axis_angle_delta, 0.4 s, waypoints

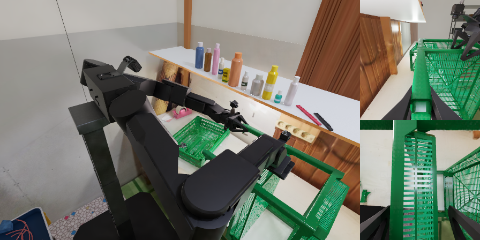R 356 -511 382, 51 4 -86, 8 -100 0, 81. L 472 -322 385, 9 -100 0, -100 -9 0, 20. Camera -181 -690 900, 49 66 -56, 80 -59 0

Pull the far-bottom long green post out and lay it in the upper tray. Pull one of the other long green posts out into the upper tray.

right position: 0.8 0.3 -1.0; rotation: 0.47 0.83 0.30 0.8; gripper: 8.2
left position: 0.1 0.0 0.0; rotation: 0.37 -0.65 0.67 0.2; gripper: 0.0
